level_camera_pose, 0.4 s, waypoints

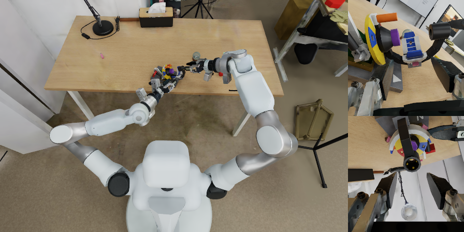R 68 730 695, -77 47 43, -56 -19 -81, 45. L 0 808 670, 55 14 82, 73 -57 -38, 55. Camera 877, 1 88 48, 100 -1 0
R517682424423547543444481419045 L500702417555514582573443462055

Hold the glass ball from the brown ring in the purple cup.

R525670437430554546442494419067 L496699413559517579578461451056
